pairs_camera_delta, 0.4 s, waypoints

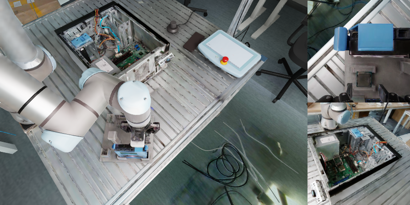R -49 121 668, -1 45 89, -100 -3 1, 50. Camera 728, 0 -45 -89

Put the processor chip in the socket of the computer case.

position x=-1 y=+4 z=+8 grip=+1
